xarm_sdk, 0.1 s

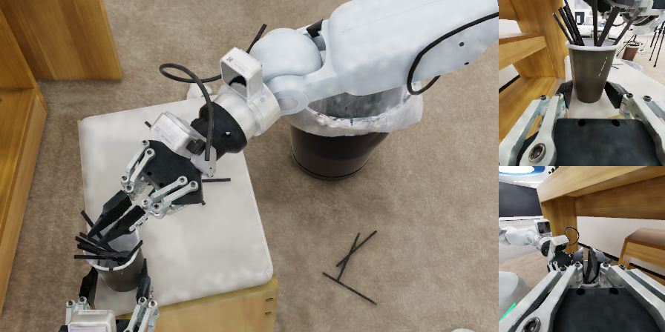R 433 99 556, -9 99 -6, 100 9 0, 14. L 434 95 455, 75 -62 -23, -64 -77 0, 56. Camera 130 149 1138, 39 -33 -86, -64 -77 0
right.set_servo_cartesian([433.4, 99.2, 556.4, 175.8, -86.7, 99.5])
right.set_gripper_position(116)
left.set_servo_cartesian([433.9, 94.7, 455.2, 179.8, -76.8, -39.7])
left.set_gripper_position(471)

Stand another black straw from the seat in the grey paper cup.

right.set_servo_cartesian([445.9, 81.9, 572.6, 174.7, -76.9, 102.1])
right.set_gripper_position(117)
left.set_servo_cartesian([433.9, 94.6, 455.1, 179.7, -76.8, -39.6])
left.set_gripper_position(428)
